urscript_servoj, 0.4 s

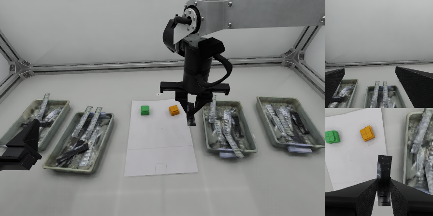R joints 30 116 98 -72 0 37, 335 -100 124, -1 0 -100, -11 -99 0, 21. L joints -2 1 1 1 1 0, 240 284 206, 100 -5 0, -5 -100 1, 88. Camera 35 -21 456, 69 0 -73, -3 -100 -3
servoj([0.5201, 2.0189, 1.7026, -1.2543, 0.0056, 0.6525]) # right
rq_move(195) # right
servoj([-0.0346, 0.0253, 0.0094, 0.0190, 0.0250, -0.0019]) # left
rq_move(0) # left

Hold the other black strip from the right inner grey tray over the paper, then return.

servoj([0.5983, 2.1531, 2.0038, -1.4163, 0.0074, 0.7248]) # right
rq_move(225) # right
